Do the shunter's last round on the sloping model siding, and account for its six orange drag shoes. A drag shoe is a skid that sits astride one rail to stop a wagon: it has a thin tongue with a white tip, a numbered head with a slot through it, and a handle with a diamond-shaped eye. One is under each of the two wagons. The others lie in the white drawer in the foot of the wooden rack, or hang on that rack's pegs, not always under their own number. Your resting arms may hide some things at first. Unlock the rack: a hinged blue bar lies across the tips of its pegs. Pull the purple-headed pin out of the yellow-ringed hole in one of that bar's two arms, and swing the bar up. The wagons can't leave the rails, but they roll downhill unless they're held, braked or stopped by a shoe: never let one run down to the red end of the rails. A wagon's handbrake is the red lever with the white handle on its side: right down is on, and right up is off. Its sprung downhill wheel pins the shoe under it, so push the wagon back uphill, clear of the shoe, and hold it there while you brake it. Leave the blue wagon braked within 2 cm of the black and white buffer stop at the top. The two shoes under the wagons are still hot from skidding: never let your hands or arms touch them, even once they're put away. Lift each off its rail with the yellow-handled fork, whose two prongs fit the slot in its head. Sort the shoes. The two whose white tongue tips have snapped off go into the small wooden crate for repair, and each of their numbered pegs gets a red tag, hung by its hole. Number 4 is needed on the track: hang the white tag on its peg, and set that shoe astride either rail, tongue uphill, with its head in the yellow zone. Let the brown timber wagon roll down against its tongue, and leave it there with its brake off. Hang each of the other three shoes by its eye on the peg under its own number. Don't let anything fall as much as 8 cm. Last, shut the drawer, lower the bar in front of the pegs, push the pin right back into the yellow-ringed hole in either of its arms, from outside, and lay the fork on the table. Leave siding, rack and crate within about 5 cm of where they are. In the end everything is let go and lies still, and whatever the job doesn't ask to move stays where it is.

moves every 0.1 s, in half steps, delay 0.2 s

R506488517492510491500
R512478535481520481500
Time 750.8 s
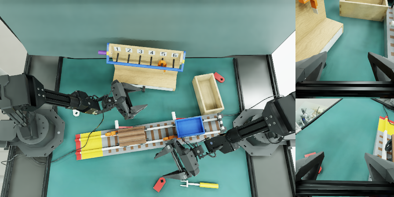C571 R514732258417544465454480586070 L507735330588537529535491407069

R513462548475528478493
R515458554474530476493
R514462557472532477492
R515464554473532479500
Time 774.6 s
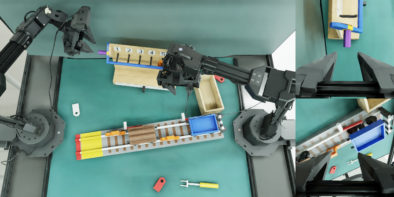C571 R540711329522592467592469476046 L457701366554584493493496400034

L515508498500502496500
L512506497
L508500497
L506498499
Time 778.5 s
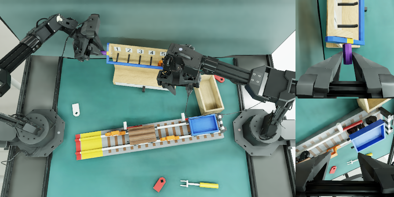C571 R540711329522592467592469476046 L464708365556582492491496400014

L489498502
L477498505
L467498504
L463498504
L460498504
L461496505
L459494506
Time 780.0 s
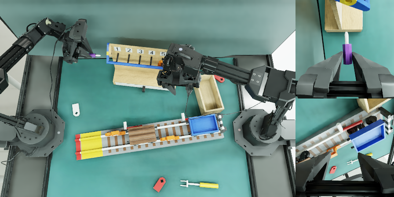C571 R540711329522592467592469476046 L450721367555583492490497401014

L492568510
L490582511
L490558506
L492558505499498503490
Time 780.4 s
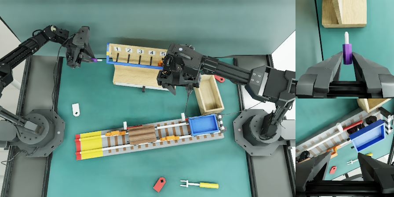C571 R540711329522592467592469476046 L450733368555583492490497401014

L493562507
L493564507
L492556505
L492538503
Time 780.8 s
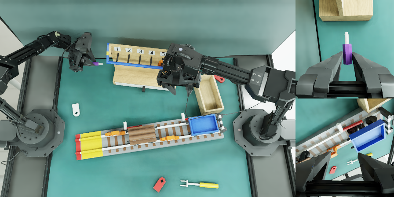C571 R540711329522592467592469476046 L449743370554584493490498401014

L493532500
L496526500
L496524500
L496522500
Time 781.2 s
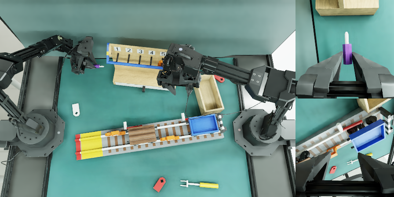C571 R540711329522592467592469476046 L449749370554584493490497400014

L494520499
L494520499
L493520500
L493518500
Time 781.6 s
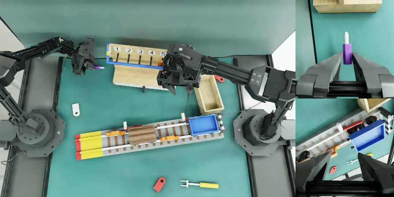C571 R540711329522592467592469476046 L449753371554584493490497400014

L493510500
L494504499
L496502498
L495502496
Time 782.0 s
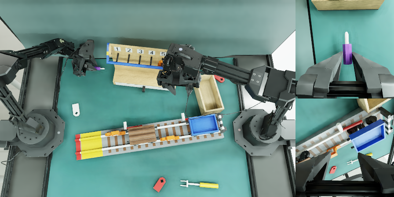C571 R540711329522592467592469476046 L449755371554584493491497400014

L495502496
L495502496
L496500500
hold
hold
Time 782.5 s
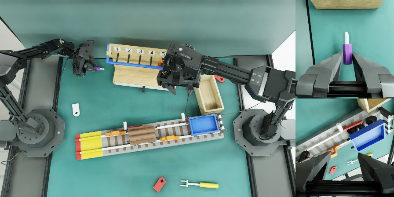C571 R540711329522592467592469476046 L448755371554584493491497400014

hold
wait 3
L499508498500502504490
L500514500499502506490
L502518499499504506490
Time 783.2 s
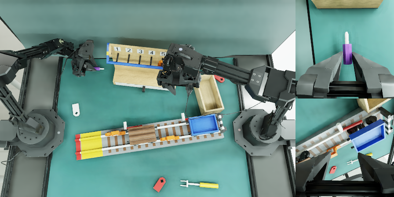C571 R540711329522592467592469476046 L448755370554584492491497400014

L506516501501504506490
L508512505503504505490
L509512506503504505490
L509508506
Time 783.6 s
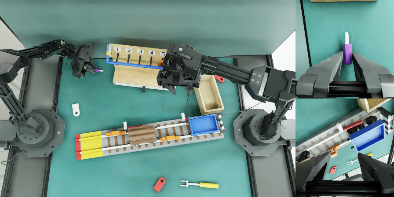C571 R540711329522592467592469476046 L446759370550586491489496401014

L507502507
L508498505
L506498506
L506498506
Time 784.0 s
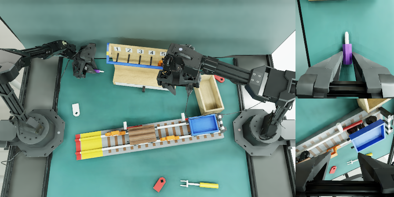C571 R540711329522592467592469476046 L447760370549586490488496401014

L508498505
L505498504
L504498502
hold
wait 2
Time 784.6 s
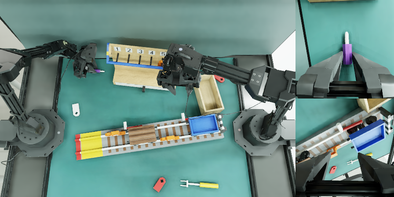C571 R540711329522592467592469476046 L447760370549587491488496401014

R498500504506488494500 L501500502500500500514
R494500509513476487500 L499500503500500500511
R491502508516466481500 L490484504500500500508
R486506504517462478500 L480466503
R486506504518462479500 L468442498503500498500
R488504507518464479500 L465422493508500495500
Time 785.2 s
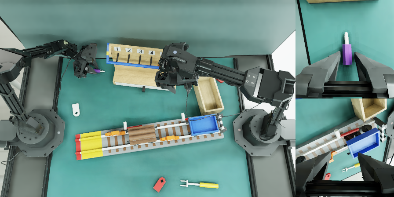C571 R538710332535591479592462488046 L447759370549587489487495401023

R492502505512474485500 L472438489507500496500
R492502503511478488500 L485448465508502495508
R492502505511478488500 L497452443513504490508
R490502504515476486500 L503444432518506487505
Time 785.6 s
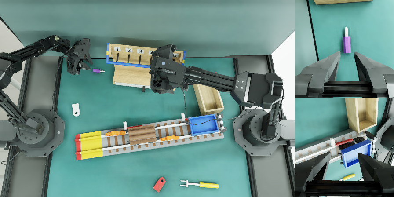C571 R537710333546589493589454501046 L443749369551586493487500401025

R493502500510484489500 L503464451513504490500
R493502500510482489500 L509464450513504490507
R492502505511478488500 L513460442514504489507
R492500505513476487500 L518450430517506485500
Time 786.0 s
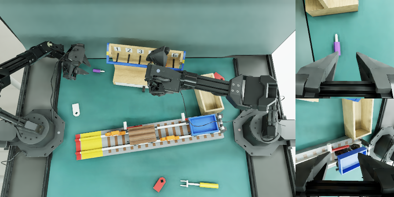C571 R535710334551586503585449508046 L443741361556583499484510402031

R491500501509484492500 L512468450511504491500
R491500501511484491495 L514468454511504491507
R492500505513480490495 L518462446513504487507
R492502505513474487500 L526452436517506485500
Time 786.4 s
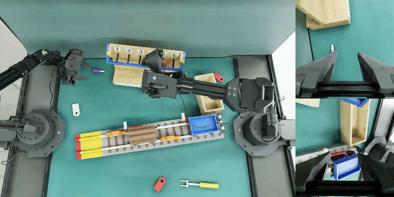C571 R534710336555582513581443515044 L446734353561579505483520404037

R493500500510482489500 L518470453511506491500
R493502500510482489500 L522470456511506491507
R492502503511480488500 L527466453511504488507
R490502504515476486500 L536454445517506485505
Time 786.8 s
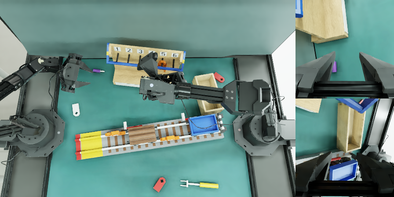C571 R533710336558578524575438521042 L450726345567573511480531407042

R493502500511482491500 L524474459510504489500
R494504501511482491500 L527472464510502489500
R493504504513478487500 L533468463510502489500
R492504505514474484500 L546456453515506486500
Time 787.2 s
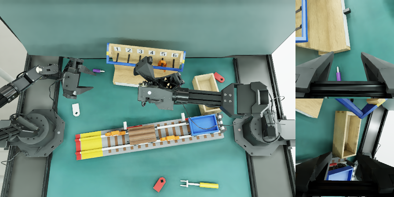C571 R531709337558573535569433526042 L455718339573567516481542411046

R494504501511482488500 L530476465509504492500
R496504500511482488494 L531476471509504492500
R495504503513480487494 L538472474513502490500
R492502505515476486500 L552458466516506488500
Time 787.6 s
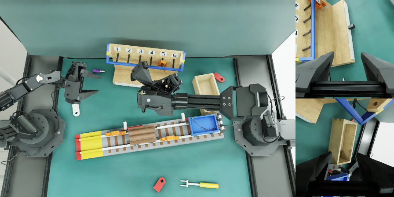C571 R529709339558567547561426530038 L463711332579559519482551416046

R493502500511482491500 L536470475512504493500
R494504501510482489500 L541466482514504492500
R492502503513478487500 L548458487516502488500
R492500505515474486500 L561452476518504487500
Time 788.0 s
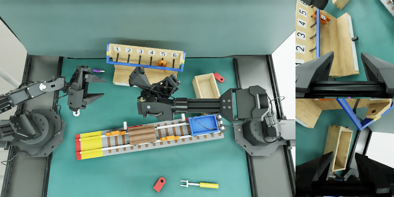C571 R528709339556561556553421532036 L470705327583552521483559421046

R493500500513480490500 L544468484512504493500
R491498501514476489500 L525484494508502497500
R490494506517470485500 L509498506
R488494507519462481500 L504500507
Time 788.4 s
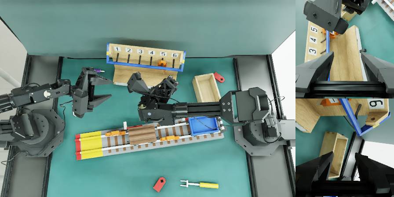C571 R527710340554554565544417533036 L477700323585547522483565426046

R487490506522460482500 L506500506
R485484507523460484500 L505500504
R484482505521460485500 L504502502
R484484505520460483500
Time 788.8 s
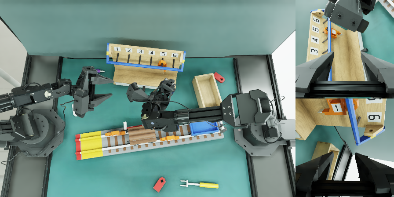C571 R524712341542539582524408531036 L477700324585547523484565426046

R485484507520460483500
R486484511519462486500
R487486513519464486500
R492488517514474492500
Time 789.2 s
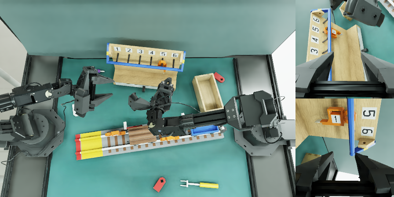C571 R521712343529528592508404526036 L477700324585547523484565426046

R496490517508486497500
R500490519506494501500
R503488520
R504490521
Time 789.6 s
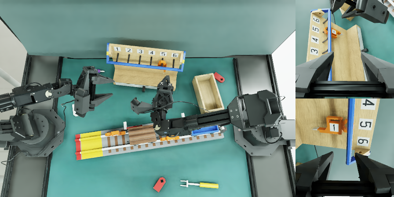C571 R520712345520522596501403522036 L477700324585547523484565426046

R504490521
R504490518
R502490515
R504488510
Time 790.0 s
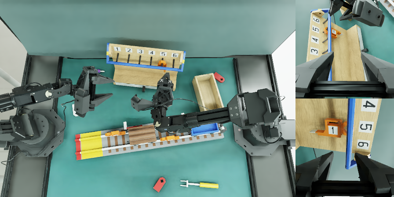C571 R520713348520522596501402522036 L477700324585547523484565426046

R502486503
R502488503
R501486502
R502488503
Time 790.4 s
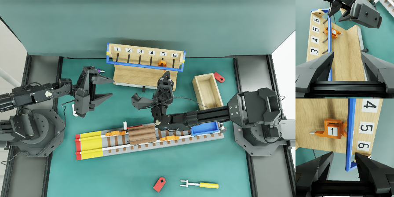C571 R521713349520522596501402522036 L477700324585547523484565426046

R501490502
R501494502
hold
hold
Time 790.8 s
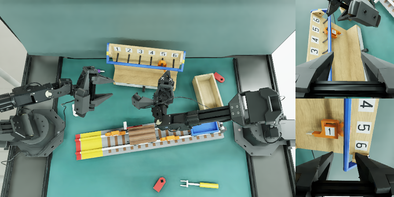C571 R521711349519521596502402521036 L477700324585547523484565426046

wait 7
R501502513
R504504528500498500500
R506504541
R507506545
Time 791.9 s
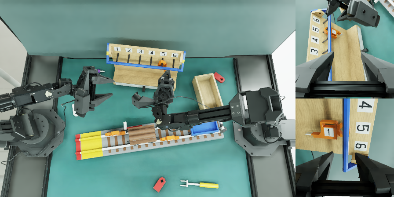C571 R521711351518521596502402521036 L477700324585547523484565426046

R505504530
R501502513
R500502500502498499479
R498502497502498499479
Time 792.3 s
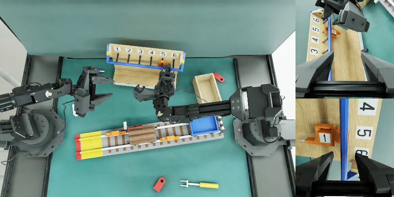C571 R522712357519521596503402521036 L477700324585547523484565426046

R498502497500498500488
hold
hold
hold
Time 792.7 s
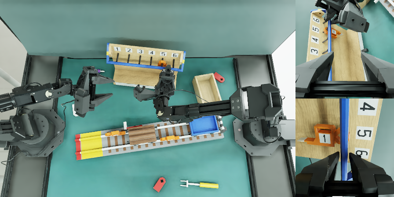C571 R522712357518521596503402521015 L477700324585547523484565426046

hold
R497486488491500501500
R496472479480500503500
R494460475473500502500
R493454478471500506500
R492450484471500506500
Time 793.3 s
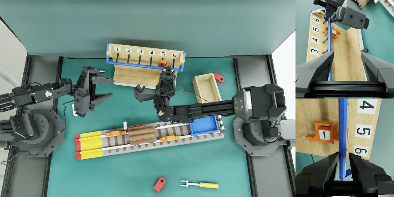C571 R522709354518532593502405532015 L477700324585547523484565426046

R494446490472500508500
R494444499474500507500
R497444507474500507500
R498446515472500508500
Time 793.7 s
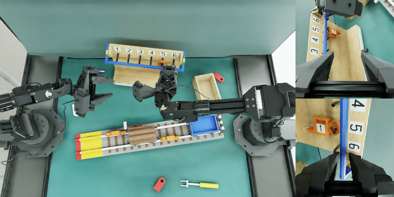C571 R521701351517547586503412547015 L477700324585547523484565426046

R501448525472502508500
R502450534474502507500
R502452541474504507500
R505454549474504507500
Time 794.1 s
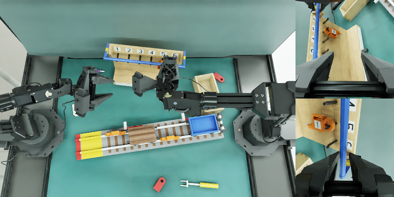C571 R521695351515560578504420560015 L477700324585547523484565426046

R508458554474506507500
R510464557474506507500
R507470557474504507500
R505482553475502506500
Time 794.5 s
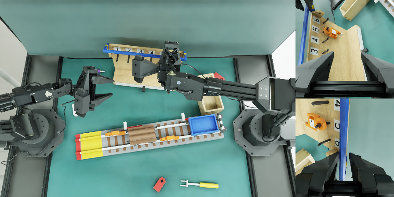C571 R522688358514573567507432573015 L477700324585547523484565426046

R503494550477502505500
R499502543480502503500
R496506531488500500500
R496508528490500499500
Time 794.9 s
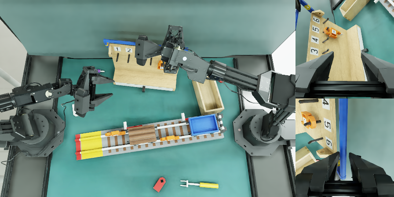C571 R523684364513582557510442581015 L477700324585547523484565426046

R495510526490500499500
R496510531488500500500
R498510532489500502500
R498510532489500502500
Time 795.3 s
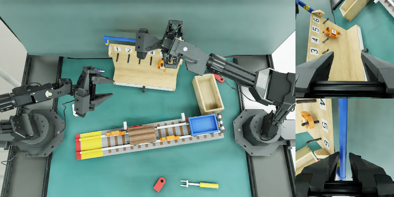C571 R524685367512585551510448585015 L477700324585547523484565426046

R498512527489500502500
R496510524493500500500
R494510518
R495510515
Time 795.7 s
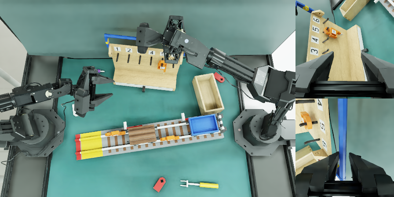C571 R524685369512587548510451587015 L477700324585547523484565426046

R495510515
R494510513
R495508515
R497506511
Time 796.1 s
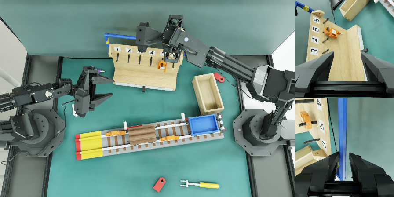C571 R524685369512587547510452587015 L477700324585547523484565426046

R497504507
R497502502
hold
hold
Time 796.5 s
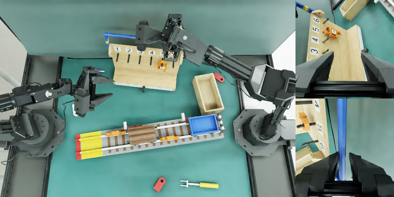C571 R523686371512588547510452587015 L477700324585547523484565426046

hold
R500500500500500500519 L510516505505510511500
R500500500500500500519 L519534512510518524500
R499486491500500500511 L526544519511522533500
R498472482 L528546523512522535500
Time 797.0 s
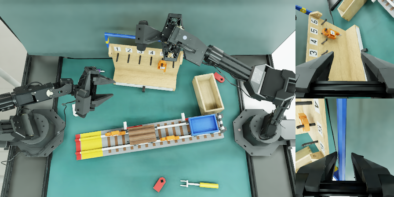C571 R523686371512588547510452587033 L479703325583552520475566430046

R497452469 L528548523512524535496
R492440458 L528548523514524534500
R491458463 L525548522515524535495
R492482476 L527546521515524535500
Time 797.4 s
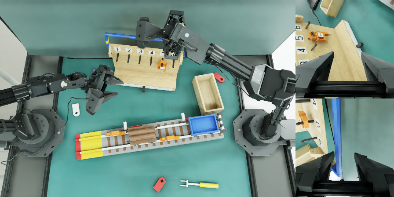C571 R523677368512588547511452587034 L483712328572569512449563442043

R495500489 L527546521515524535495
R497500492 L526546519513526536500
R497500492 L527546516513526536494
R497500492 L528542518515526535500
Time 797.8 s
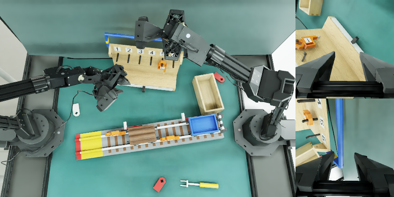C571 R523676366512588547511452587034 L486720332559580509431556454040

R499500494 L527544516515526535495
R497500495 L527542516515526535500
L527542516515526535500
L525540517517528534500
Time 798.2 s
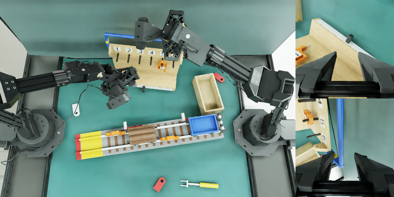C571 R523676366512588547510452587034 L490729336541591508414542470035

L525540517517528534500
L526538519516526533500
L526536519514526534500
L526536519515528535500
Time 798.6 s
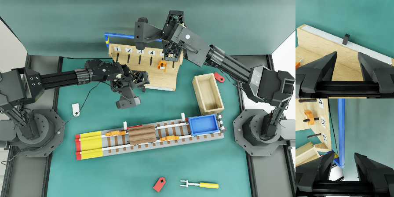C571 R523676366512588547510452587034 L493737340523597511404524487035

L522536520516526533500
L518532514514522527500
L513520513510516520500
L506514510506510510500
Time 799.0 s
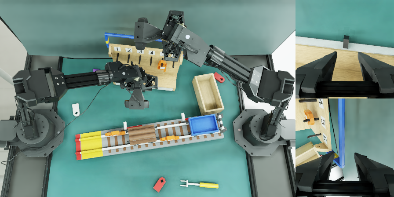C571 R523676366512588547510452587034 L497746344504598517400504504035

L503512508503504505500
L501510506
L500506504
L500504507
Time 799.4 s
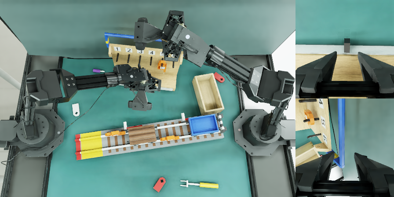C571 R523676366512588547510452587034 L498750345501598518400500506035

L499504506
L498506504
L498504504
L495498503
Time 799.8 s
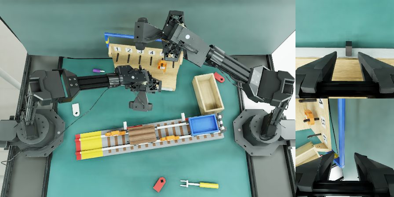C571 R523676366512588547510452587034 L499752346501598519400500507035

L492494503
L492492503
L492494503
L494492501
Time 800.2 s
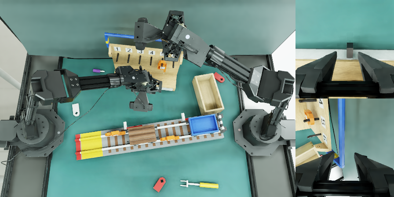C571 R523676366512588547510452587034 L499753346501598519400500507035

L497490502
L497490502
L499490503
L499490503
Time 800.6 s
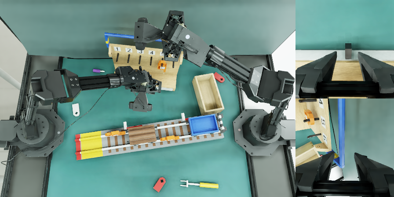C571 R523676366512588547510452587034 L498753346501598519400499507035

L501492502
L501494502
hold
hold
